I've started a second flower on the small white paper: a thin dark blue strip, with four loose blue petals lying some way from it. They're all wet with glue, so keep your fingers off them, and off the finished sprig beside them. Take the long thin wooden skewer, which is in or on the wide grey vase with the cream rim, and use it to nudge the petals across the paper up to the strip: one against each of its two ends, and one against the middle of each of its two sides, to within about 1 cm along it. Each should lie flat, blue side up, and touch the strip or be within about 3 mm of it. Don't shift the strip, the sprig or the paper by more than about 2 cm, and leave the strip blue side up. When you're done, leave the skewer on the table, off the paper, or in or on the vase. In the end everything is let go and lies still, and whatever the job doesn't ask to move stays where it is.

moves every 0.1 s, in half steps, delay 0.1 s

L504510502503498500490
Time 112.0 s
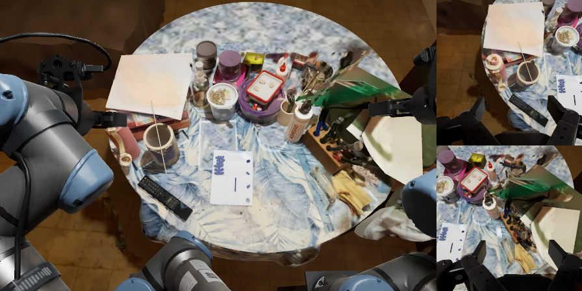C562 R594632340497587548600502503088 L430632336497588548600503501088

L509522505506498501490
L513530507507496502491
L513528507507496502500
L512528506507496502500
L510528507508496501500
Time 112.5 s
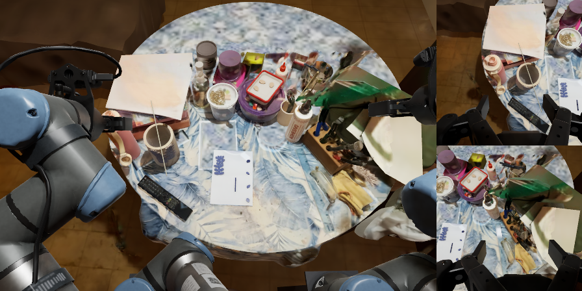C562 R594632340497587548600502503088 L432638337495586551600504503077

L510528507508496501500
L509522505507496502500
L511522504507496502491
L512524506507496502491
L513528507508496501491
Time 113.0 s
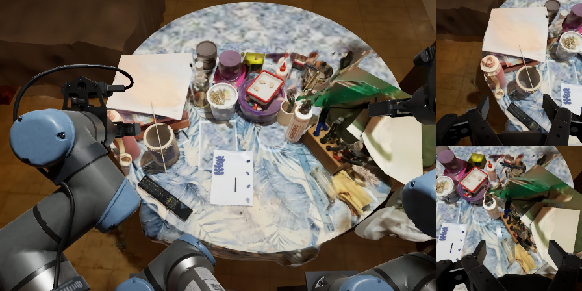C562 R594632340497587548600502503088 L435644338492582557600505507069

L512528509508496501500
L510528507508496501500
L512528506507496502500
L512528506507496502500
L511524504507498502500
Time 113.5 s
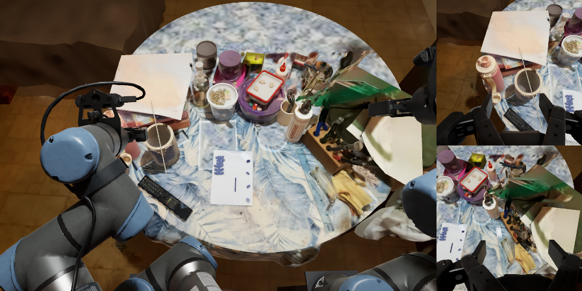C562 R594632340497587548600502503088 L438651340489578561599506511068

L509524505507498502490
L509524505507496502490
L510528507507496502491
L512528506507496500500
L513530507507496500500
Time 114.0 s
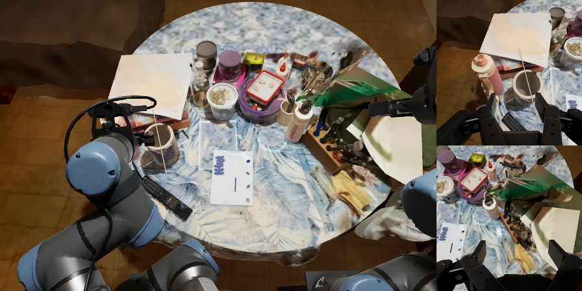C562 R594632340497587548600502503088 L440657341486575565599507513058

L513530507508496501500
L510530507507496502500
L509524505507496502500
L509524505506496501491
L510526507507496502491
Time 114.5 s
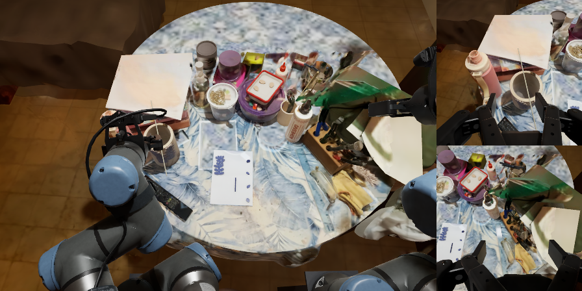C562 R594632340497587548600502503088 L442663342483571569598507517058

L510530507507496502492
L512530506507496502500
L512528506507496500500
L512530506507496500500
L510528507507496502500
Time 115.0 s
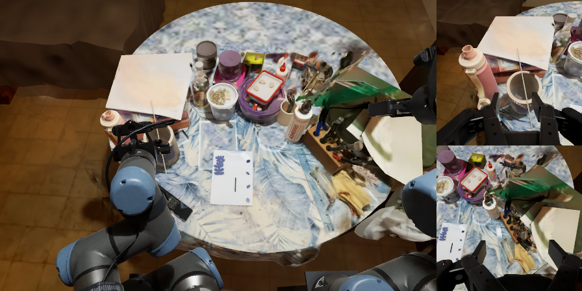C562 R594632340497587548600502503088 L445670344480566572598507521049

L509526505507498502500
L509522505506498501490
L508520504506498501490
L509520505504496502491
L506518505
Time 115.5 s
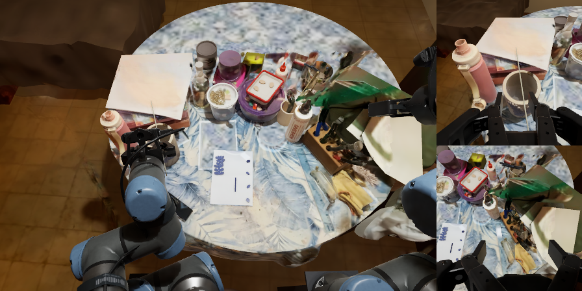C562 R594632340497587548600502503088 L447675345477563574597508523039

L506516505503498500500
L505514504504498499500
L507514502
L504512502503498500500
L504510502
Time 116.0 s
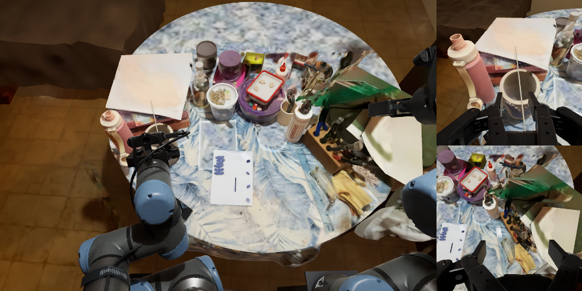C562 R594632340497587548600502503088 L448678346476561576597507525039

L504510502503498500500
L504510502
L504508502
L504506502503500500500
L504506502
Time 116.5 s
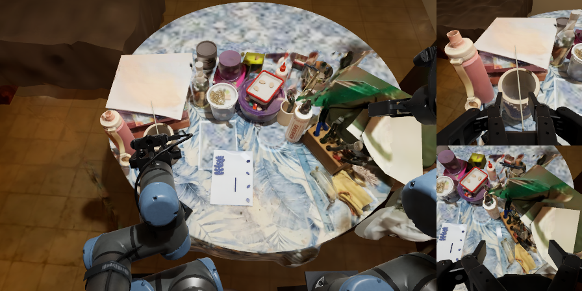C562 R594632340497587548600502503088 L449680346475559576596507526039

L501508502
L501506502
L503504500501498502500
L503504500
L503506500
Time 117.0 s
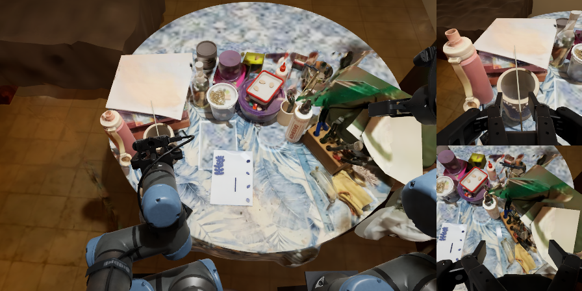C562 R594632340497587548600502503088 L450682346474558577596508527039

L501506502
L502506503
L501504502503500500500
L503504500
L503504500
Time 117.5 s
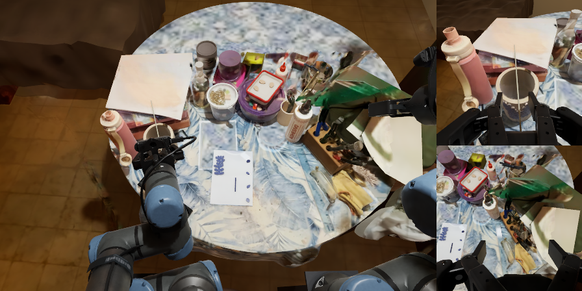C562 R594632340497587548600502503088 L450683347474557578596508527039

L503504500
hold
hold
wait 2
L502512499500498500491
L503524498500498500491
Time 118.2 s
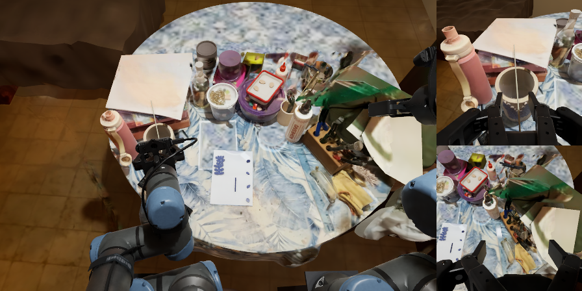C562 R594632340497587548600502503088 L450683347473557578596508527039

L505534494500498500492
L505532494
L504526495
L502526499500500500494
L502528499500500500494
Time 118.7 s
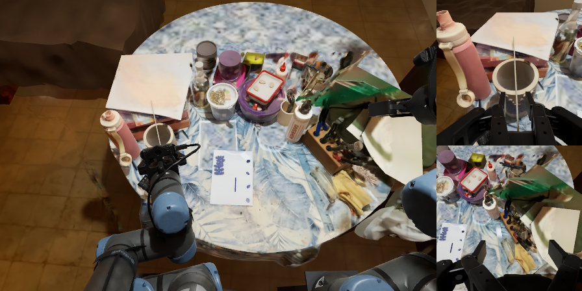C562 R594632340497587548600502503088 L451690346473557578596508528030

L500534500500500500494
L500522500
L500518500
L500514500
L500516500
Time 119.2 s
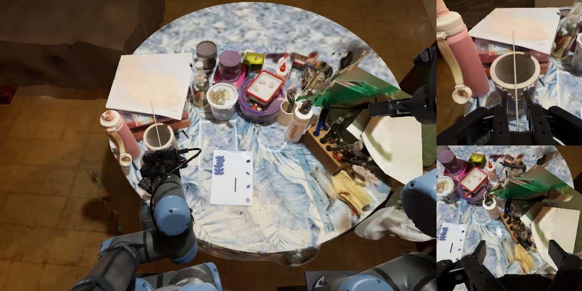C562 R594632340497587548600502503088 L451696346473557578596508528024

L500510500
L500504500500500500476
L500502500500500500476
L500500500500500500478
L500500500500500500494
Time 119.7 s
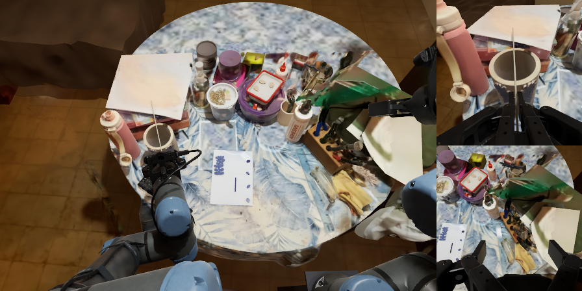C562 R594632340497587548600502503088 L451697346473557578596508528002

hold
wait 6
L504462499
L510424500
L530402500488502497498
L543418497474502495498
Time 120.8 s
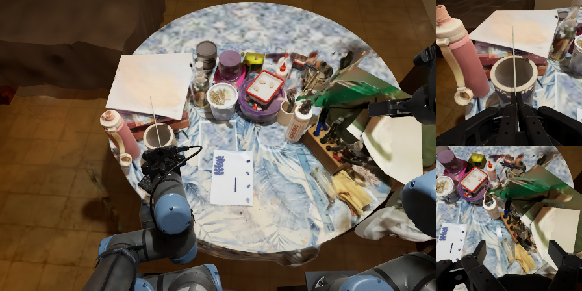C562 R594632340497587548600502503088 L452689345473558577596508528002

L556426495464504492498
L559430495462504494498
L562430495462504494498
L562430495462504494498
L561430494464504492498
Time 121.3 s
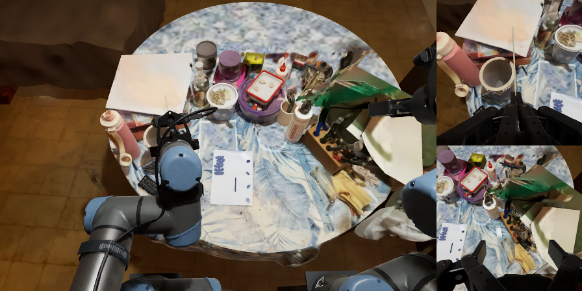C562 R594632340497587548600502503088 L467671344479580555597510522002

L562432495461504492498
L562432495461504492498
L562434495461504492498
L539458498476502495498
L517482499492500499498
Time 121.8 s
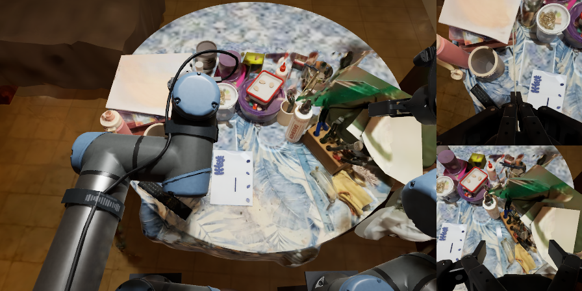C562 R594632340497587548600502503088 L480656343485594530598510516002

hold
hold
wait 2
L504502505497502500498
L517506512489504499498
L533510523478506494498
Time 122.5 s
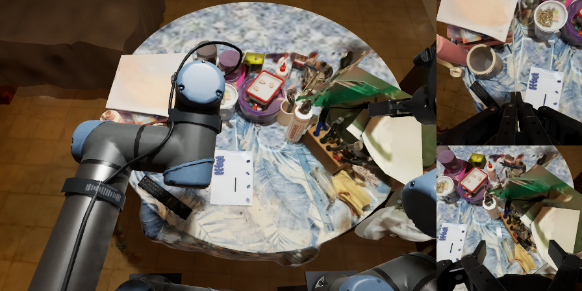C562 R594632340497587548600502503088 L481656343485595529598511516002

L552514531467508493498
L564522537457508490498
L578528539450510491498
L585534538444510490498
L590538535443508491498
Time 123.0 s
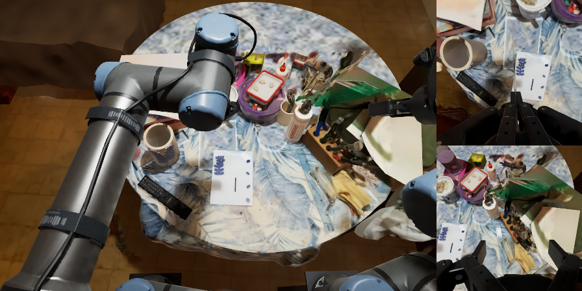C562 R594632340497587548600502503088 L496661351493600496600507506002

L592544531440506491498
L589546525443504491498
L586544520447504493498
L575542513451502495498
L565536508458500497498
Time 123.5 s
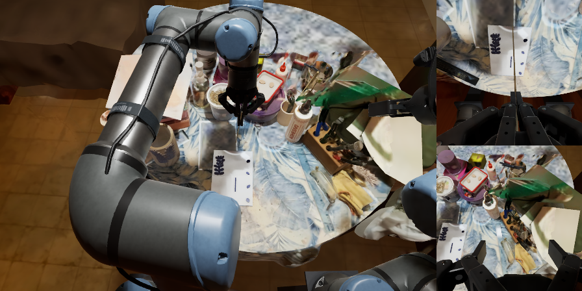C562 R594632340497587548600502503088 L515671357498588453600502500002

L546530505469498499498
L530518502482500499498
L513508500492500499498
L506502501
hold
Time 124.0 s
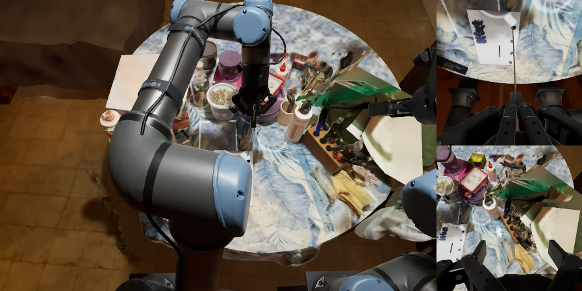C562 R594632340497587548600502503088 L522675358499580440600501500002

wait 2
L500502500
L500504500
L500506500
L500506500
L500506500
L500506500
L500506500
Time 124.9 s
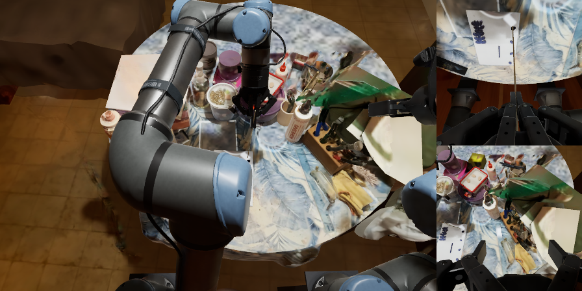C562 R594632340497587548600502503088 L522676358499580440600501500002

L500506500
L500506500
L500504500
L500506500
L500506500
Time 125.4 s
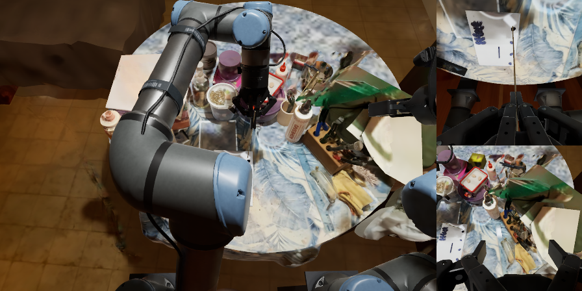C562 R594632340497587548600502503088 L522676358499580440600501500003

L500506500
L500504500
L500506500
L500506500
L500506500
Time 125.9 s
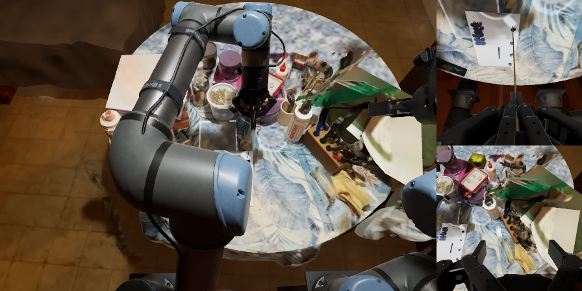C562 R594632340497587548600502503088 L522677358499580440600501500003

L500504500
L500504500
L500504500
L500506500
L500504500
L500504500
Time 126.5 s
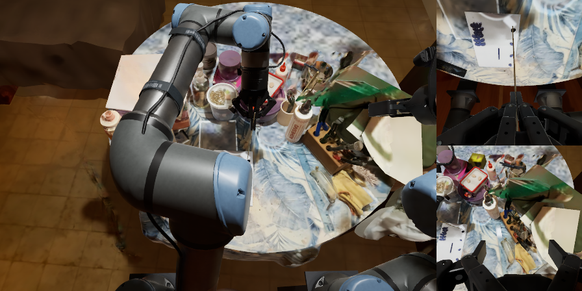C562 R594632340497587548600502503088 L522678358499580440600501500003

L500500500
hold
L500498500
hold
hold
hold
hold
hold
hold
hold
L500502500
L500504500
L500506500
L500506500
L500500500
hold
L500498500
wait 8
L500494500
L500492500
L500494500
hold
hold
hold
hold
L506500498
L512502496
L515502493
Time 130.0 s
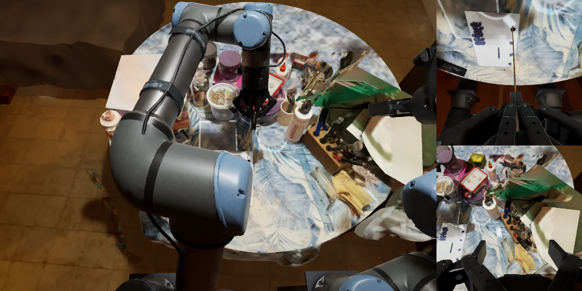C562 R594632340497587548600502503088 L523677357499580440600501500003

L512502493
L508502494
L504500495
L500498497
L495498494
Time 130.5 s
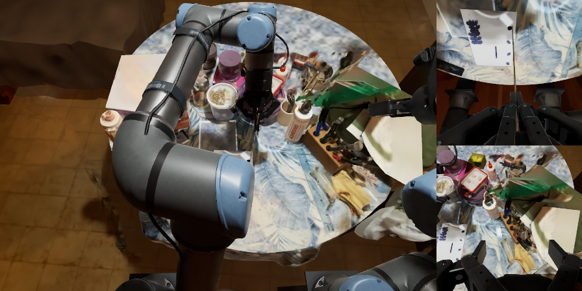C562 R594632340497587548600502503088 L524678356499580440600501500003

L492498493
L491498492
L491498495
L494500495
L494498495
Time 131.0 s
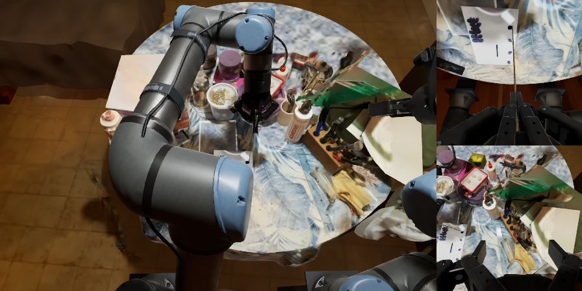C562 R594632340497587548600502503088 L523678355499580440600501500003

L494498495
L494498495
L495500496
L495498496
L493498498
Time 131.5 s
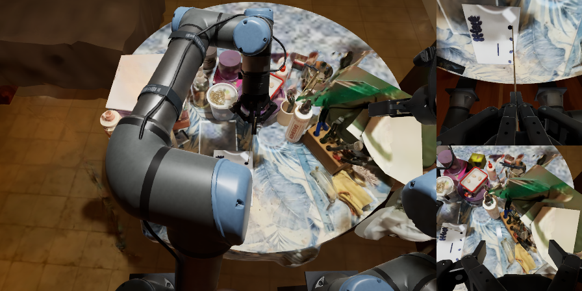C562 R594632340497587548600502503088 L522678354499580440600501500003

L493498498
L495498496
L495498496
L495498496
L495500496
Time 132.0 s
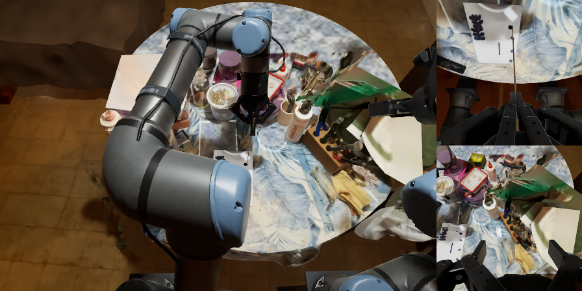C562 R594632340497587548600502503088 L521678353499580440600501500003

L495498496
L496498498
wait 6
L504500499
L509500498
L505500496
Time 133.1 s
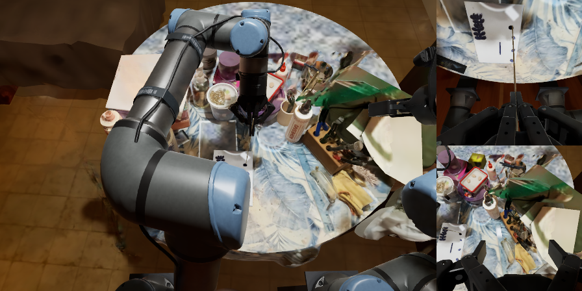C562 R594632340497587548600502503088 L521678352499580440600501500003

L501500494
L495500494
L492500493
L492500496
L494500495
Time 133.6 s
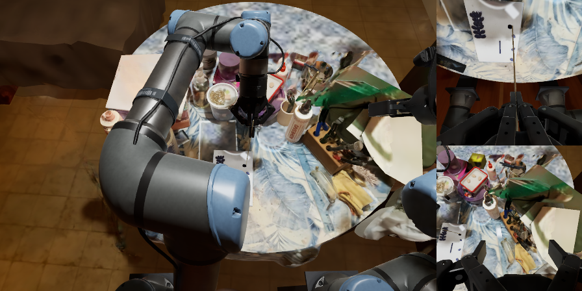C562 R594632340497587548600502503088 L520678351499580440600501500003

L495500496
L494500495
L495500496
L495500496
L496500498
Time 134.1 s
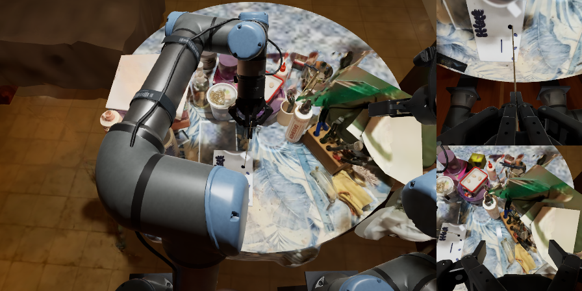C562 R594632340497587548600502503088 L519678350499580440600501500003

L495500496
L495500496
L495500496
L496500498
L496500498
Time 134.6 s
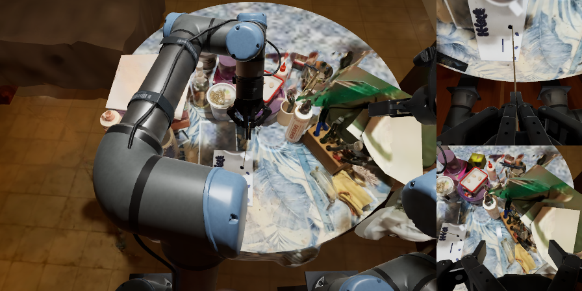C562 R594632340497587548600502503088 L518678349499580440600501500003

L496500498
L495500496
L498500497
hold
hold
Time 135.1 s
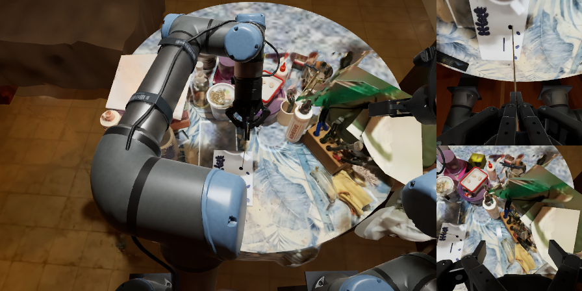C562 R594632340497587548600502503088 L517677349499580440600501500003

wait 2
L502500499
L503500498
L499500496
L495500494
L492500493
L491500495
L492500496
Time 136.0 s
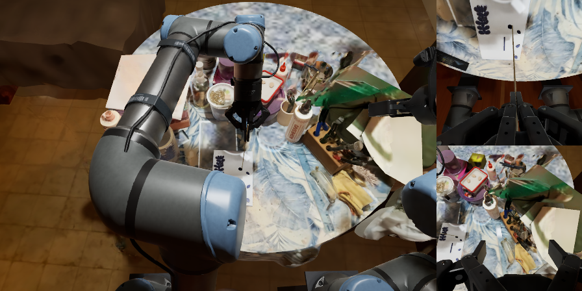C562 R594632340497587548600502503088 L516678348499580440600501500003

L492500496
L495500496
L495500496
L495500496
L493500498
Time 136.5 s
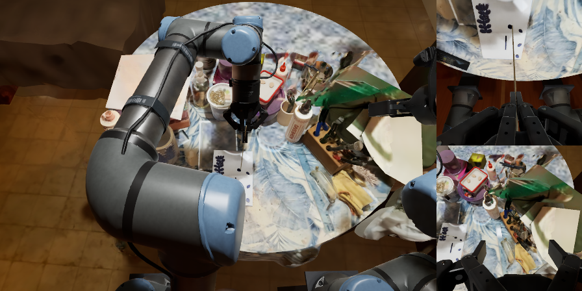C562 R594632340497587548600502503088 L515678347499580440600501500003

L495500496
L495500496
L495500496
L493500498
L493500498
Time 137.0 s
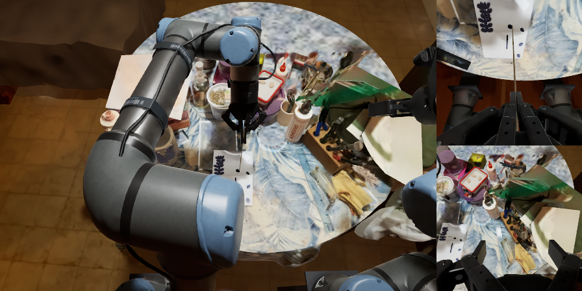C562 R594632340497587548600502503088 L514678346499580440600501500003

L495500496
L495500496
L496500498
hold
hold
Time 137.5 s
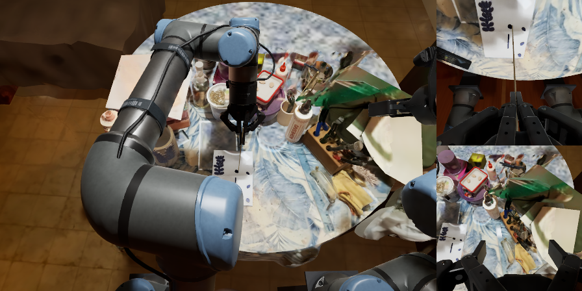C562 R594632340497587548600502503088 L513678345499580440600501500003

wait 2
L498498504
L497498510
L496498505
L495502496
L493502490
L494502492
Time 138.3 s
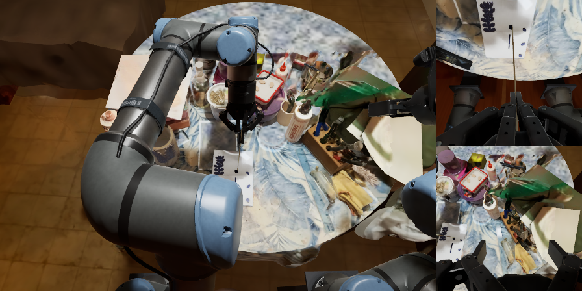C562 R594632340497587548600502503088 L512677346499580440600501500003

L494500492
L494500492
L495500494
L496500495
L496500495
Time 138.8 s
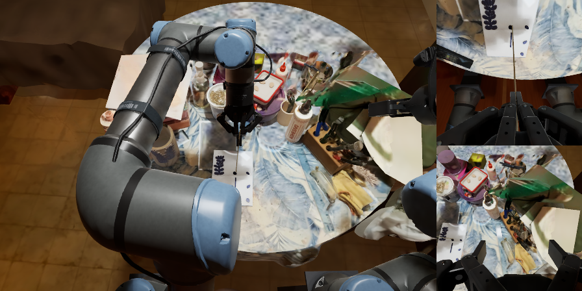C562 R594632340497587548600502503088 L511678344499580440600501500003

L495500496
L495500496
L496500495
L496500495
L496500495
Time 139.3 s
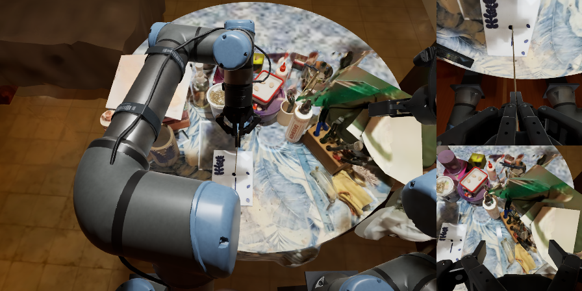C562 R594632340497587548600502503088 L510677343499580440600501500003

L496500495
L496500495
L496500495
L495500496
L498500497
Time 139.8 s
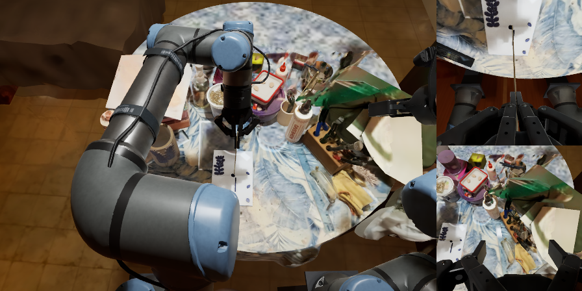C562 R594632340497587548600502503088 L509677342499580440600501500003

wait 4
L497500502
L495500506
L494500502
L498500497
L497502490
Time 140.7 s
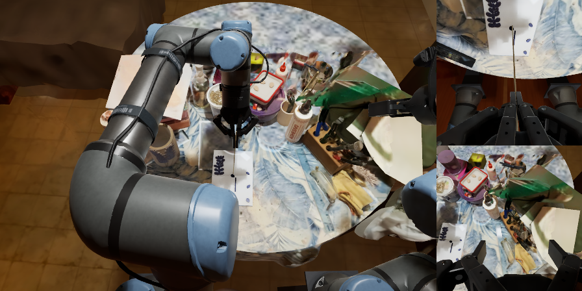C562 R594632340497587548600502503088 L508677342499580440600501500003

L496500488
L496500488
L494500489
L495500491
L495500491
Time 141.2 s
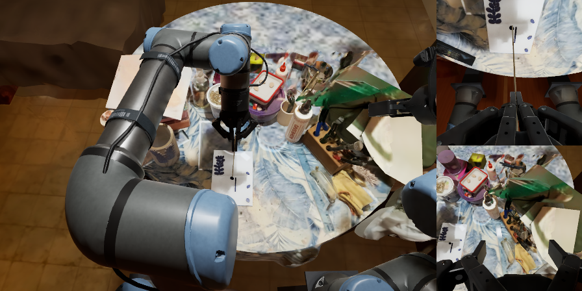C562 R594632340497587548600502503088 L508678340499580440600501500003

L497500492
L498500494
L498500494
L498500494
L498500494
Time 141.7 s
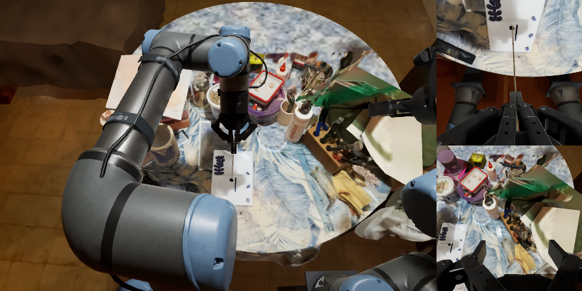C562 R594632340497587548600502503088 L507678338499580440600501500003

L498500497
L498500497
L496500495
L498500494
L496500495
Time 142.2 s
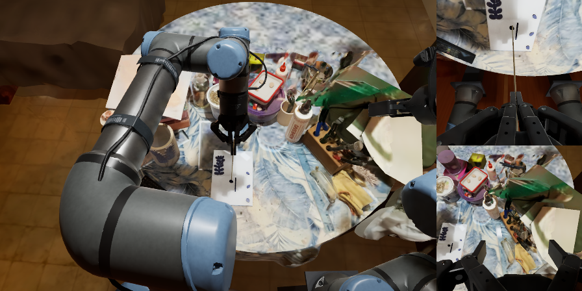C562 R594632340497587548600502503088 L507678337499580440600501500003

L498500497
L496500495
L498500494
L499500496
hold
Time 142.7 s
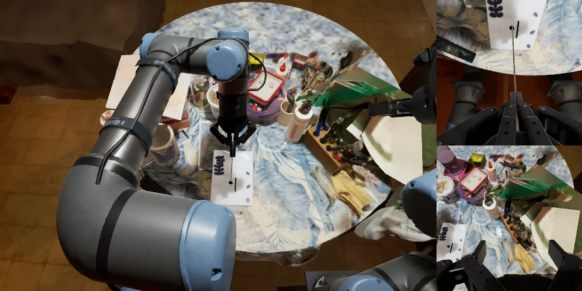C562 R594632340497587548600502503088 L506678336499580440600501500003

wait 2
L498500504
L498498507
L494500505
L490502500
L492502499
L493500498
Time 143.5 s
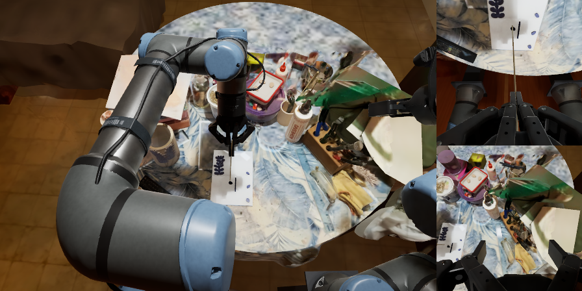C562 R594632340497587548600502503088 L505678336499580440600501500003

L494500495
L491500495
L492500496
L498500497
hold
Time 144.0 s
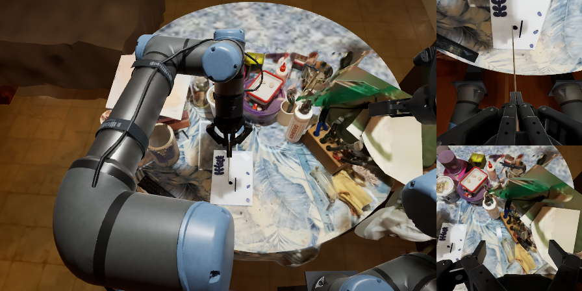C562 R594632340497587548600502503088 L504678335499580440600501500003

L505500496
L505500496
L506500495
L505500496
L506500495
